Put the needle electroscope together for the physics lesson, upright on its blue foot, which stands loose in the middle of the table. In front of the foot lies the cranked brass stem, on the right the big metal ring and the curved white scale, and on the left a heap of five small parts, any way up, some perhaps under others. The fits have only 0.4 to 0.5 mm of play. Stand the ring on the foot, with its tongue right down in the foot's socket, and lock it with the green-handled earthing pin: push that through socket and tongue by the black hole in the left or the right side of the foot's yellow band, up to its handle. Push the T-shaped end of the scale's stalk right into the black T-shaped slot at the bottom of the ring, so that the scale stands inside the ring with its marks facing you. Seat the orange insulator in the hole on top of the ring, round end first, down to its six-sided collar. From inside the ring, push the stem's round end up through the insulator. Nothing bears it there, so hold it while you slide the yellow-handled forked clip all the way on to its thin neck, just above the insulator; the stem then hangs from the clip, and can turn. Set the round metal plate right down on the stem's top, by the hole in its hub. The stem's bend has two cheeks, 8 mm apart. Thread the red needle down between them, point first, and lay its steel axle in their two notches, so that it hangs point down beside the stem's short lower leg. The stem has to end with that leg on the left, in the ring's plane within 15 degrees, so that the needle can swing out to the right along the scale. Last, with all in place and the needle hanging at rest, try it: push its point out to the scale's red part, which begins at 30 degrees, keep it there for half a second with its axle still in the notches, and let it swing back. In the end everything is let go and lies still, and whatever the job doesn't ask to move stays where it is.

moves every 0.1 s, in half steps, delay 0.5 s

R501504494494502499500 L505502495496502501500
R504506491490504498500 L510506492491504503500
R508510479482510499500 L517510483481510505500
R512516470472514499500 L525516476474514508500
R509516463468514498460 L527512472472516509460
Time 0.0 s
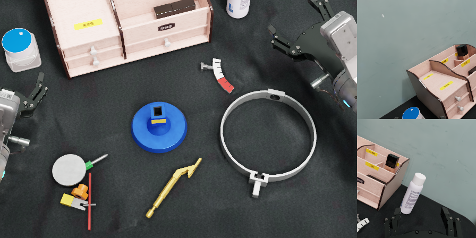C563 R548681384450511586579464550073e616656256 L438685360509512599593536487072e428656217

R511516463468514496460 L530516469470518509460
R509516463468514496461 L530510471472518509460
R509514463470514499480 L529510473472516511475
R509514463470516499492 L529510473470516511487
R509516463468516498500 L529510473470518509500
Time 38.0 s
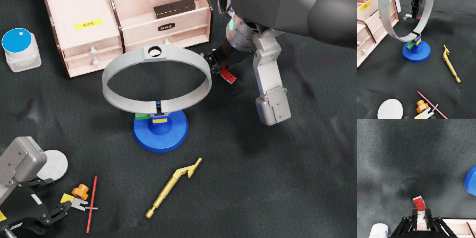C563 R521705373484596523410495456014e583610306 L457703313546570555571508430039e401602224

L506500487499480492500
L506500491499486496500
L503498494501488496500
L503498496503494496500
hold
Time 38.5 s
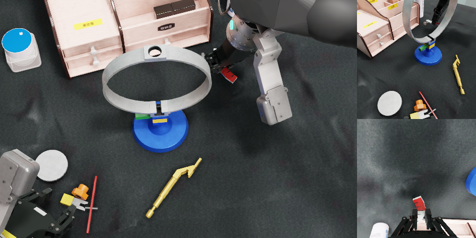C563 R521705373484596523410495456014e583610306 L458703310537565566586503449039e400603219

hold
hold
hold
L503506509
L507514518
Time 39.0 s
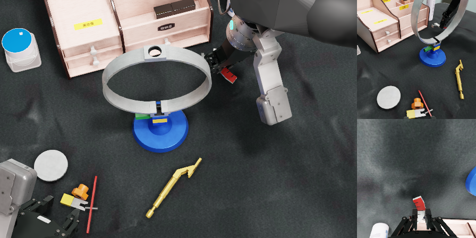C563 R521705373484596523410495456014e583610306 L459703308534564569590500456039e400604219

L515526527
L518532538
L518530536
L517524529
L513516521500500498492
L510510514500500498492
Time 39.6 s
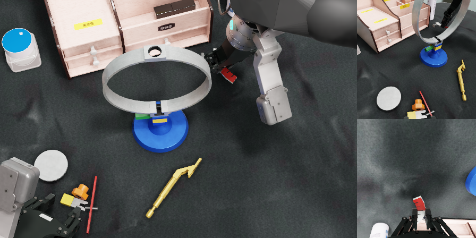C563 R521705373484596523410495456014e583610306 L459706311533564569590500457039e401606222

L507504507502500500494
L505500505
L506500503500500498469
L504500503500500498469
L504498503500502500475
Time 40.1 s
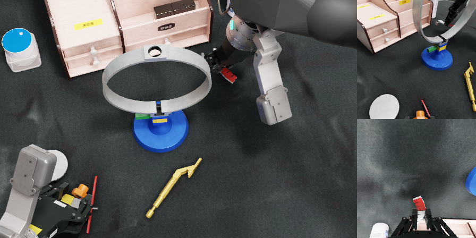C563 R521705373484596523410495456014e583610306 L462712317533564569590500457032e403610231

L504498503500502500475
L504500501500500500475
hold
hold
hold
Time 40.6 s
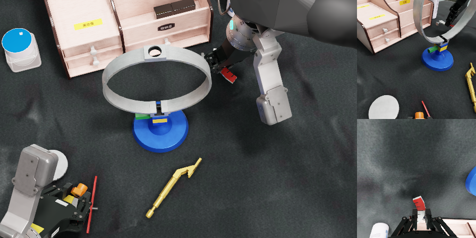C563 R521705373484596523410495456014e583610306 L462712317533563570590500457026e403611231

hold
L500492500
L500486500
L496468501
L496452501
L497452504
L497462504
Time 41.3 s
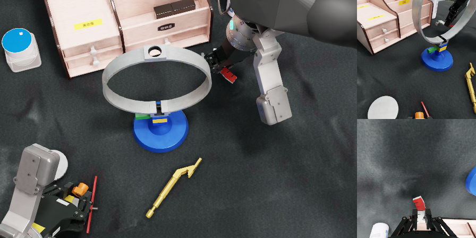C563 R521705373484596523410495456014e583610306 L463712317534563570590500456026e403610231

L497480504
L497492504
hold
hold
hold
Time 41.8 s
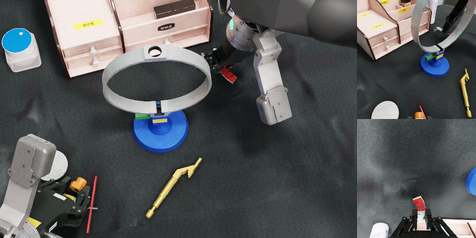C563 R521705373484596523410495456014e583610306 L463703317534564570590500457026e402607228

hold
L500492502504504503490
L502486502507508505490
L505476505515514509490
L509468508518520513490
L510462510522522514490
L510460512524522514490
L508464510523524516490
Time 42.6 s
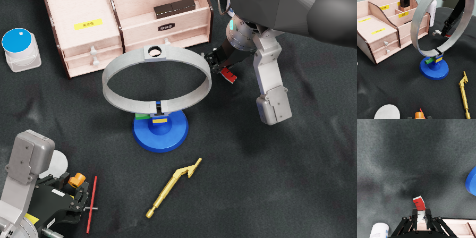C563 R521705373484596523410495456014e583610306 L463700318534562571589503454026e401606226

L510464510523524516490
L508466512523522516490
L506468511523522516490
L506468511523524516490
L506468511523524516490
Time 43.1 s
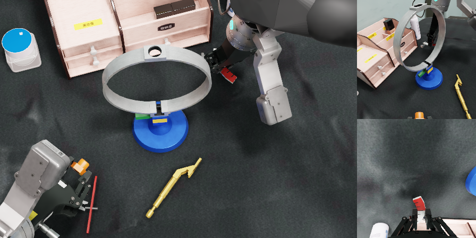C563 R521705373484596523410495456014e583610306 L466691321542552574575525439026e401604224

L506470513523522516490
L508470512523522516490
L510470512523524516490
L510470514523524516490
L510470514523524516490
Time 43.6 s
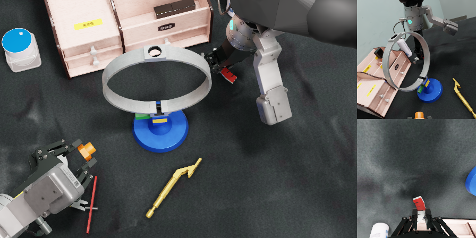C563 R521705373484596523410495456014e583610306 L469682323552543574555550433026e401602223

L512470514523524516490
L512472514523524516490
L512472514523524516490e503506509
L510472514524524514490e502506511
L510476512524524514490
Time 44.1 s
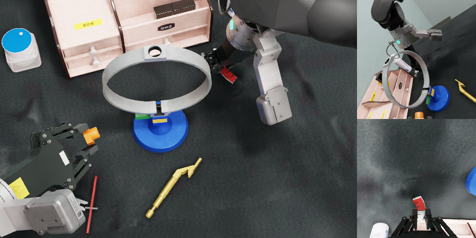C563 R521705373484596523410495456014e583610306 L472674326561536570531571437026e401601224

L512478512523524516490
L512474514525524517490
L512474514526524515490
L512476514524524514490
L512478514523524516490
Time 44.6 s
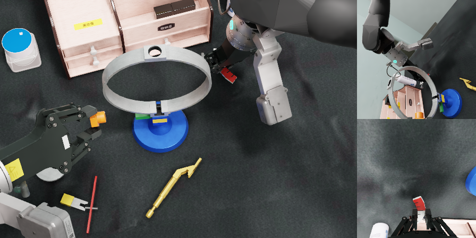C563 R521705373484596523410495456014e583610306 L475667329572531562506586449026e401601227

L512476514523524516490
L512476514523524516490
L512478514525524517490
L512480514524526514490
L512480512524526514490
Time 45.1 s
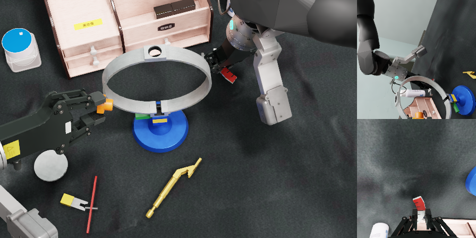C563 R521705373484596523410495456014e583610306 L478662331580530552483594471026e403601233

L512482514523524516490
L512482514523524516490
L514482515523524516490e512504526
L514482513523524516490e512504526
L514484513524524514490
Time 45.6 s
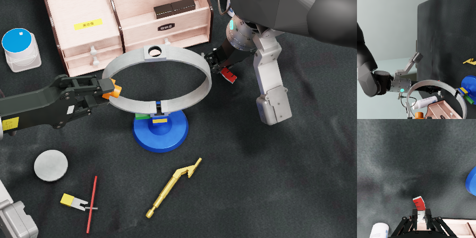C563 R521705373484596523410495456014e583610306 L480656334586532540466594498026e405600240

L512488512524524514490
L512486514524524514490
L512486514523524516490
L514486515523524516490
L514488513523524516490
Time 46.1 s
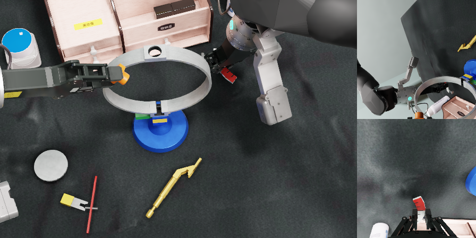C563 R521705373484596523410495456014e583610306 L483653337588539528454585527026e408599247

L512492512523524516490
L512492512523524516490
L512492512523524516490
L512492512523526516490
L512494512523524516490
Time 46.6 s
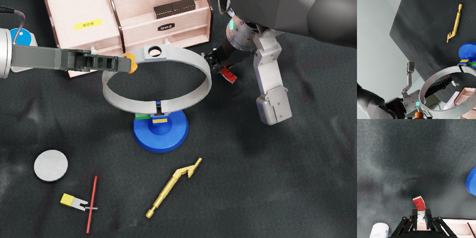C563 R521705373484596523410495456014e583610306 L486650340587547518452568555026e412596254

L512496512523524516490
L510496510523524516490
L510496512523524518490
L510498512523524518490
L512498512523526516490
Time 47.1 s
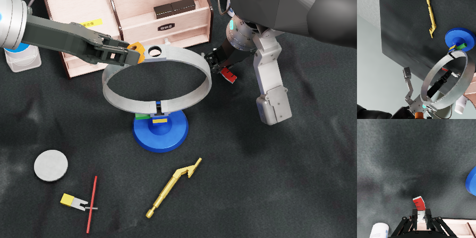C563 R521705373484596523410495456014e583610306 L489648343582556510459546578026e418592261

L512500510522526516490
L512502512522524516490
L510506510522522516490
L508512510520520516490
L507508505511512508490
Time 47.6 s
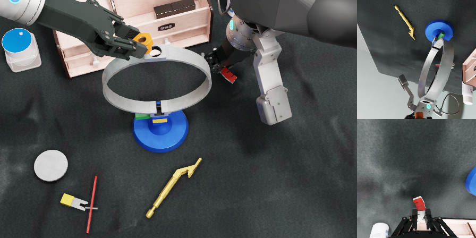C563 R521705373484596523410495456014e583610306 L491647345574567506473522594026e423588266

L504510501504506503490
L500514502504504503490
L502520502503504505490e509492506
L502518500e509490506
L498512500
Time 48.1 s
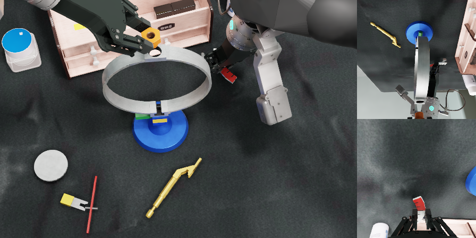C563 R521705373484596523410495456014e583610306 L494648348567574505489503599026e427585269

L498510500
L500508500
L500506500
L500506498
L500506498
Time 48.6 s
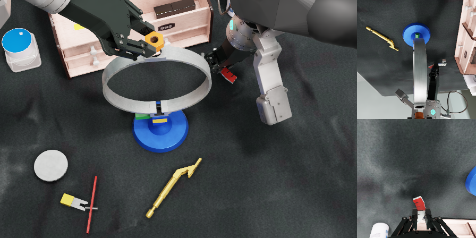C563 R521705373484596523410495456014e583610306 L494651348566575505492500600026e429584270

L500506500
L500506500
L500504500
hold
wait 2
R512490492
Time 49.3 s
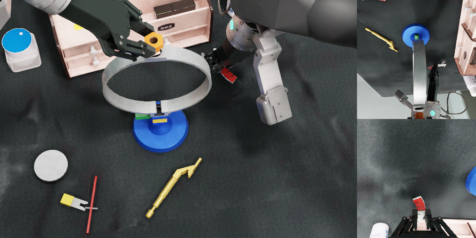C563 R521705373484596523410495456014e584609306 L494651348566575506491500600026e429584270

R525482486
R548462470499498506490
R563448454499496508490
R559442441500494510490
R541444430500488512490
R511468427496488513490
R486488430492490513490
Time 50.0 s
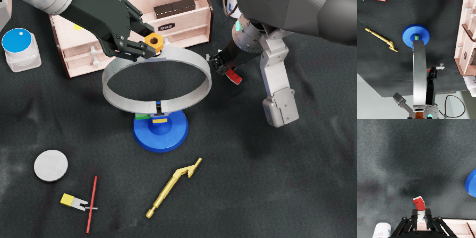C563 R525702369482596522411494455014e592607305 L494652348566575505492500600026e429584270

R480498442490492510490
R473506444486494512490
R466514441483496513490
R463518436481496515490
R475512457486496510490
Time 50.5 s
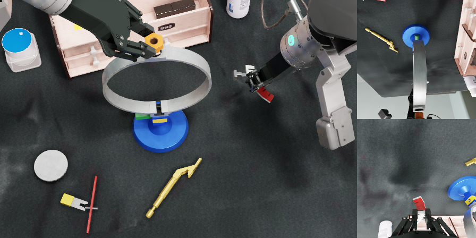C563 R532692352471594518416484448014e612601299 L494652348566575505492500600026e429584270

R475508457486496508490
R463506445483496513490
R459508436481496515490
R473506457486498508490
R471502456486496508490
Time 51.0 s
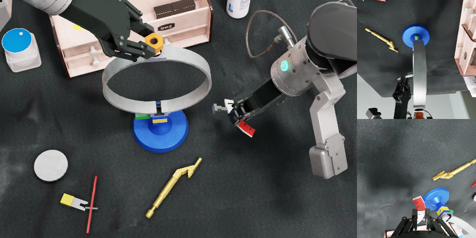C563 R525694339460592504421468447014e614603298 L494652348566575505492500600026e429584270

R463498445484496511490
R459498436479494513490
R473500457486496510490
R475496459486498510490
R465490447480496511490
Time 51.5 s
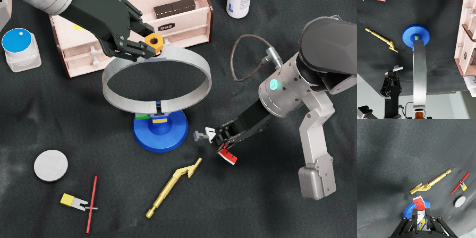C563 R516694327451587491427454450014e613606298 L494652348566575505492500600026e429584270

R458486438478494512490
R474492463488498508490
R478490464486498508490
R466480449480496511490
R461478444478494512490
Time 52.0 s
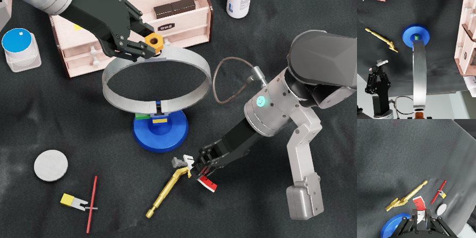C563 R507692314443579476434439456014e611609299 L494652348566575505492500600026e429584270

R456466439471494513490
R449456434467496514490
R448448438465496516490
R454444441463496516490
R459442454465496512490
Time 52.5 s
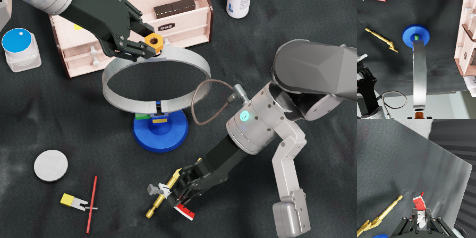C563 R498687302437568462442427465014e607611300 L494652348566575505492500600026e429584270

R462438461465496512490e468498511
R466436472463498512490
R471438479464500508490
R475440490464502508490
R480440496464502508490
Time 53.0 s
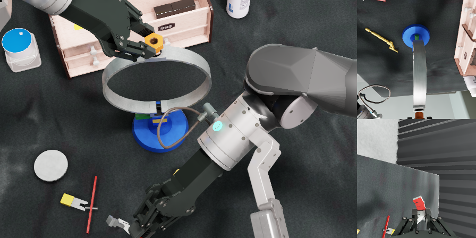C563 R486673287431543441453412490014e601614302 L494652348566575505492500600026e429584270

R486444508464504506490
R490446512464504506490
R495450519465504504490
R496454522465506504490
R502452533458510507490e521568473
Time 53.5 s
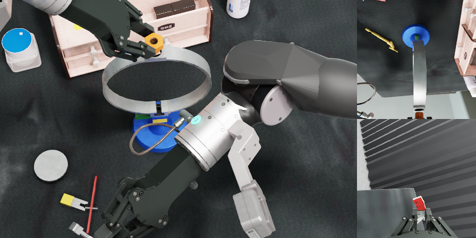C563 R478655282428514432462410522014e594615303 L494652348566575505492500600026e429584270

R507464538460510505490e516542480
R509472540463512504490
R511478543463512502490
R510494522480506500490
R505504505e510514492
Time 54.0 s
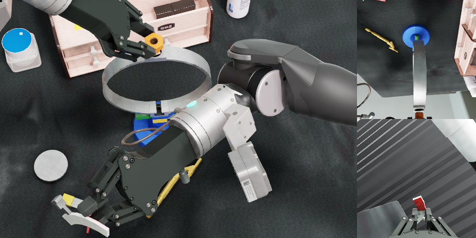C563 R477641287425488435468421552014e594621302 L494652348566575505492500600026e429584270

R502502500e507512493
R502502502
R504502503
R504502503
hold
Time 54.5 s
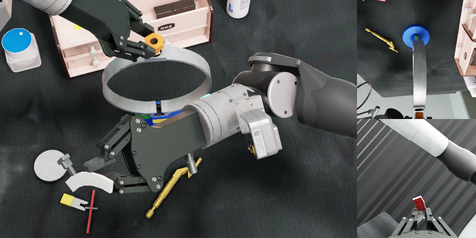C563 R478636294421472445473435571014e596625300 L494652348566575505492500600026e429584270

hold
R507494518484506499490
R511488539469512501490
R517496544465514500490e525534476
R517498542465514502490e528544468
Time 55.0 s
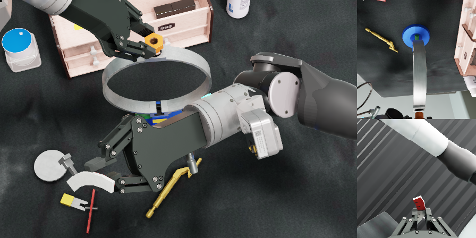C563 R478636294421472445474435571014e597627298 L494652348566575505492500600026e429584270

R521498544463516504490
R521506542465516502490
R523512543465516502490e529536464
R523514543465516502490e528540458
R525516543463518502490
R523520541465518502490
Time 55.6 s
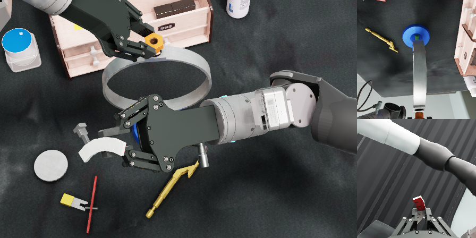C563 R482634305416457467485460590014e602632294 L494652348566575505492500600026e429584270

R524526537465516502490
R524528537465518502490e523528461
R524530535465518502490e522530457
R525532533465518502490
R525536531467518502490
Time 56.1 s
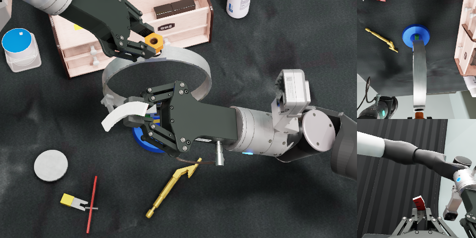C563 R488637317414450496501490600014e609639286 L494652348566575505492500600026e429584270

R524538527467518502490
R524542525465518502490e513522462
R522542522465518502490e511524459
R524544523467520504490
R523544518467520504490
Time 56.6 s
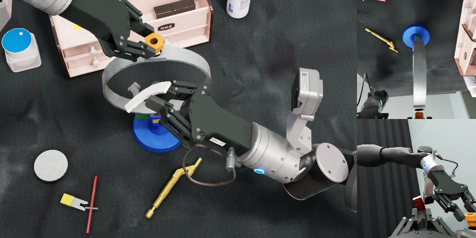C563 R494645327416451526517522596014e614644278 L494652348566575505492500600026e429584270

R520548516467518504490
R518546511467518504490
R518548511467518504490
R517546509466518506490e496524465
R515548509466520506490e491528462
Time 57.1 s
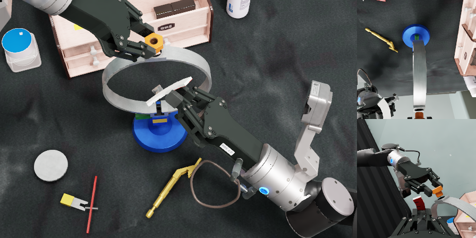C563 R501657334425462554533550580014e616649270 L494652348566575505492500600026e429584270

R513548504466520506490
R508550501468520507490
R506548501468520507490
R496548499468520507490
R489546502470520507490e459534466
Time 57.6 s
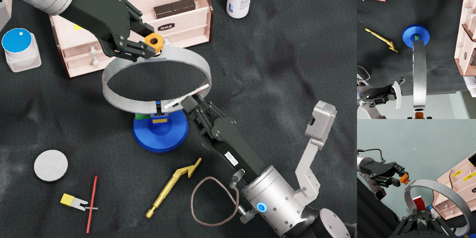C563 R506670338438480576543573554014e616653264 L494652348566575505492500600026e429584270

R473536505476518508490e445538468
R470526507483516505490
R470514509489512504490
R476508508493510503490
R480502511496506501490e464516485
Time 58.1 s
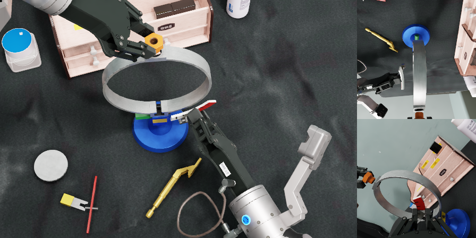C563 R507684339454501589546586523014e610658259 L494652348566575505492500600026e429584270

R481500513498504502490e471514483
R490504512496504501490
R488504510496502501490
R488500512498504502490
R492498513
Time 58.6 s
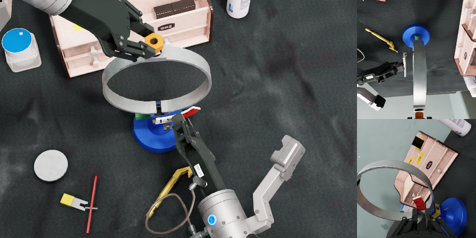C563 R501688341463510592545589509014e599664255 L494652348566575505492500600026e429584270

R496494511e489504492
R498494510e494504491
hold
hold
R496498499
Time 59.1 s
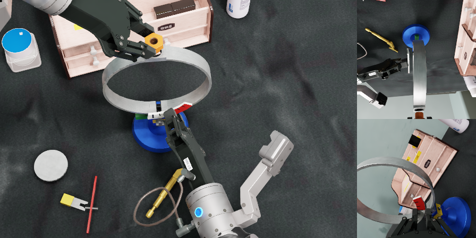C563 R499690343466513593545589504014e594666254 L494652348566575505492500600026e429584270

R496498499
hold
hold
hold
hold
hold
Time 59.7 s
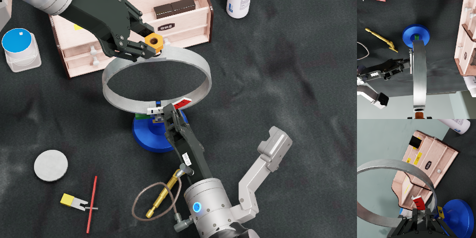C563 R499690344466512593545589504014e593666253 L494652348566575505492500600026e429584270

R502500500502500498490
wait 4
R502500502e496504489
R501500504e494504489
R501500504
R499500506
R499500508
R498498512
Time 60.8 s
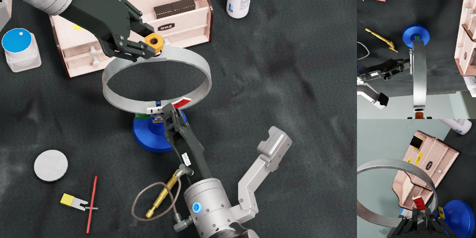C563 R499689345466511593545589506014e593666253 L494652348566575505492500600026e429584270

R498498514
R498498514
R500498512
R500498510
R501498508
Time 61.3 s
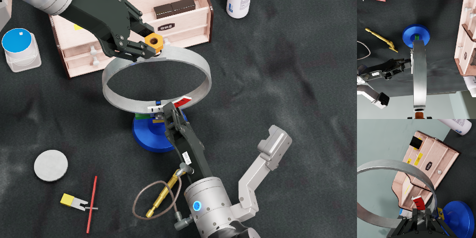C563 R499690346466512593545589506014e592667252 L494652348566575505492500600026e429584270

R501498506
R501498506
R501498506
R501498504
hold
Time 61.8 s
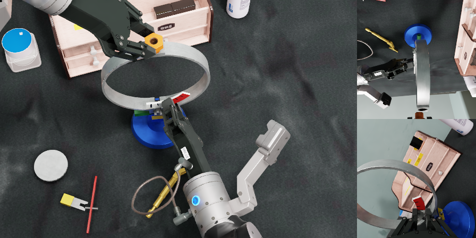C563 R499690347466512593545589506014e592666253 L494652348566575505492500600026e429584270

hold
hold
hold
hold
R500500502500496500490
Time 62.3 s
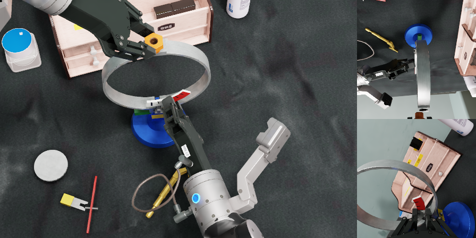C563 R499690348466512593545589505014e592666253 L494652348566575505492500600026e429584270

hold
R501500504
R499500506500498500490
R499500508
R499500508
R499500508
R499500506
hold
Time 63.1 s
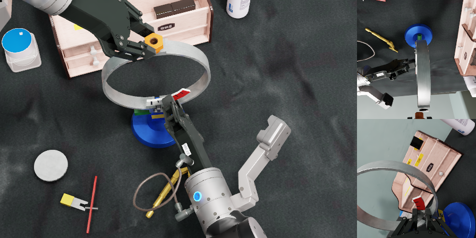C563 R499690349465512593545589506014e592666253 L494652348566575505492500600026e429584270

hold
hold
hold
hold
hold
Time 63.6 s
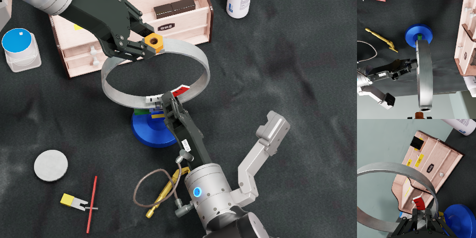C563 R498689350465512593545589506014e592666254 L494652348566575505492500600026e429584270

hold
hold
hold
hold
R500500498500500500514
R500500498500500500508
R500500500500500500505
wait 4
